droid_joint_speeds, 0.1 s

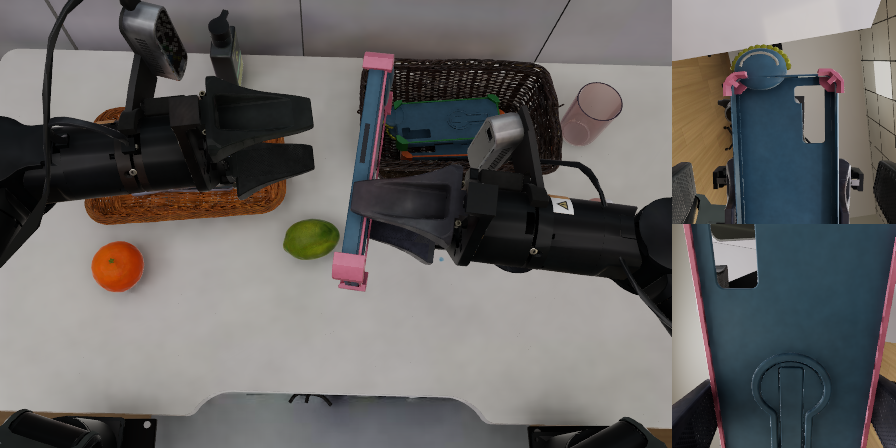R joints 26 63 -56 89 57 -12, 178 -24 472, 11 99 0, 18 -2 -98, 80. L joints -15 74 -64 -92 67 15, 233 31 482, 14 -99 1, -18 -2 98, 100. Camera 3 1 907, 35 0 -94, 2 -100 1

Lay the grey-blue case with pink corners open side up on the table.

[0.02, -0.01, 0.01, 0.00, -0.02, 0.00, 0.61, 0.00, 0.00, 0.00, 0.00, 0.00, 0.00, 0.00]
